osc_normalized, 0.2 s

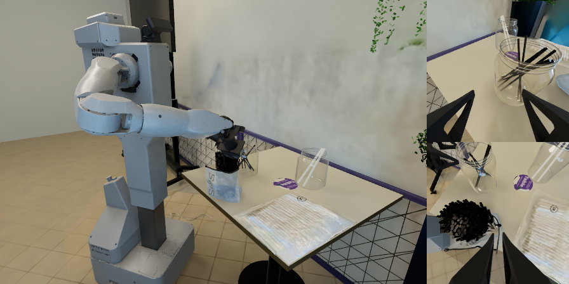R 554 -109 225, 12 58 -81, 98 -21 0, 15. L 439 242 134, 92 -1 -39, -1 -100 0, 89. Camera 816 -1125 675, -32 88 -34, 94 34 0

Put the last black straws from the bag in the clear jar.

[0.000, 0.021, -0.046, 0.009, 0.059, -0.009, 0.65, 0.000, 0.000, 0.000, 0.000, 0.000, 0.000, -0.98]
